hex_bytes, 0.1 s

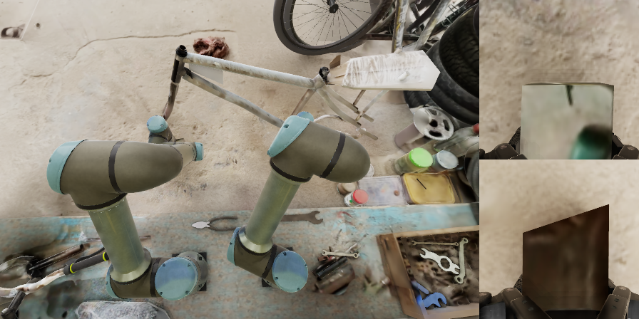R 294 1090 500, 0 100 -1, -99 0 12, 79. L -304 1078 459, 0 100 -1, -100 0 -8, 86. Camera 1123, 3 92 38, 100 -3 0

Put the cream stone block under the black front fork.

8008008008008008008DB7329308047F27FF7B27B8
